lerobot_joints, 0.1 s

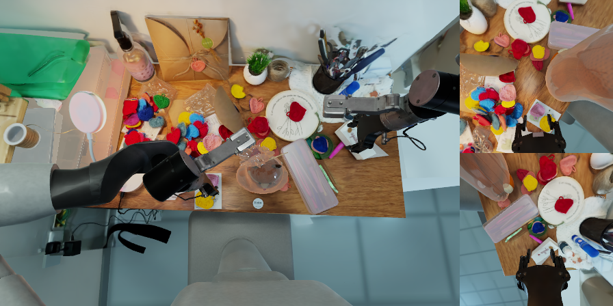R joints 98 69 -111 -107 25 42 62, 371 -283 114, 2 14 -99, 98 -19 0, 54. L joints -86 47 111 -124 -115 52 40, 281 91 56, 10 -17 -98, -84 -54 1, 56. Camera 193 29 756, 22 0 -98, -4 -100 -1
{"right_j1.pos": 98.2, "right_j2.pos": 68.8, "right_j3.pos": -111.3, "right_j4.pos": -106.7, "right_j5.pos": 25.1, "right_j6.pos": 42.4, "right_j7.pos": 61.7, "right_grip.pos": 76, "left_j1.pos": -85.9, "left_j2.pos": 46.8, "left_j3.pos": 111.4, "left_j4.pos": -124.2, "left_j5.pos": -114.8, "left_j6.pos": 52.2, "left_j7.pos": 39.6, "left_grip.pos": 79}

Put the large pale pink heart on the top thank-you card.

{"right_j1.pos": 98.2, "right_j2.pos": 68.8, "right_j3.pos": -111.3, "right_j4.pos": -106.7, "right_j5.pos": 25.1, "right_j6.pos": 42.4, "right_j7.pos": 61.7, "right_grip.pos": 76, "left_j1.pos": -89.1, "left_j2.pos": 43.6, "left_j3.pos": 108.9, "left_j4.pos": -118.1, "left_j5.pos": -108.4, "left_j6.pos": 61.4, "left_j7.pos": 28.1, "left_grip.pos": 78}
